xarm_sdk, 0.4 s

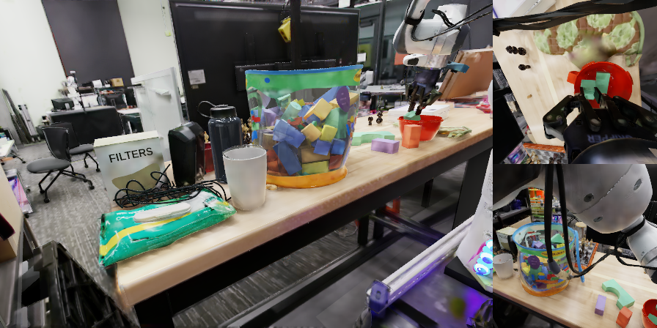R 402 -453 107, 25 -12 -96, -92 27 -27, 30. Camera -81 586 269, 83 -46 -33, -51 -86 -8
arm.set_servo_cartesian([402.2, -452.8, 107.3, -164.1, -2.6, -106.9])
arm.set_gripper_position(286)

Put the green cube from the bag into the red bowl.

arm.set_servo_cartesian([400.9, -457.8, 77.4, -163.6, -3.8, -107.1])
arm.set_gripper_position(0)
